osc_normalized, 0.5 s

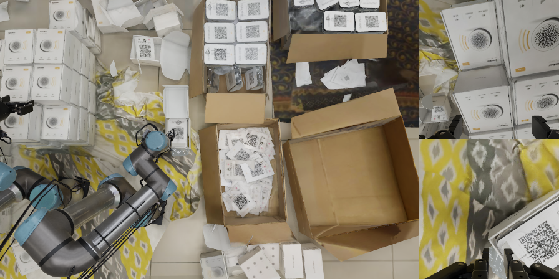R 317 -257 136, 0 1 -100, 91 -41 0, 22. L 375 263 441, 49 1 -87, 1 100 2, 88. Camera 250 -476 1529, 10 2 -100, 18 -98 0

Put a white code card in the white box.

[0.017, -0.687, 0.201, 0.162, -0.301, 0.035, 0.48, 0.000, 0.000, 0.000, 0.000, 0.000, 0.000, -1.00]
